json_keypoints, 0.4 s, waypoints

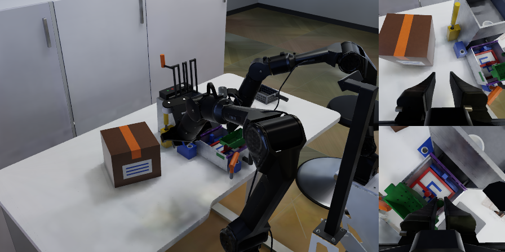R 342 -48 95, 25 23 -94, 70 -72 1, 14. L 326 189 151, 55 -16 -82, -28 -96 0, 29. Camera -366 801 762, 63 -58 -52, -68 -73 0
{"right": {"points": [311.9, -75.8, 207.5, 330.4, -36.3, 94.5, 353.8, -60.4, 94.9]}, "left": {"points": [259.3, 208.3, 248.5, 318.8, 165.1, 150.5, 332.8, 212.3, 150.6]}}

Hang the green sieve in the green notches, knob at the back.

{"right": {"points": [309.3, -68.8, 194.5, 332.4, -40.6, 79.8, 346.3, -54.9, 80.8]}, "left": {"points": [259.5, 208.3, 248.5, 318.8, 164.7, 150.6, 333.0, 212.6, 150.6]}}
